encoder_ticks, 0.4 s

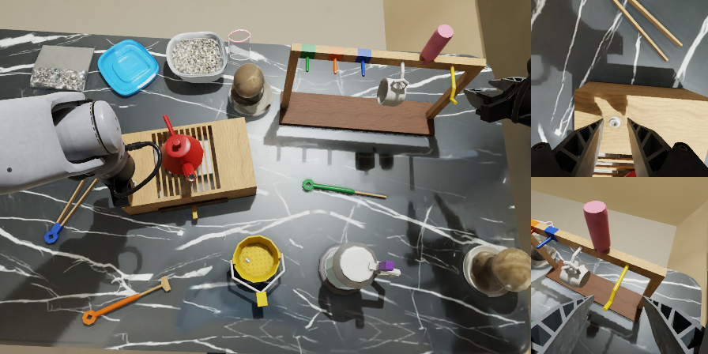R joints 34 -8 -42 -92 83 34 17, 522 -377 278, 66 27 -70, 38 -93 0, 49. L joints -27 -49 63 -100 114 -35 27, 387 242 90, 1 -1 -100, 96 29 0, 24. Camera 164 3 854, 30 -3 -95, 3 -100 4
2432,1951,1565,1004,2994,2439,2240,49,1746,1485,2769,907,3342,1650,2360,24

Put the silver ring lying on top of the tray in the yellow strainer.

2432,1951,1565,1004,2994,2439,2240,50,1762,1478,2767,916,3340,1649,2354,23
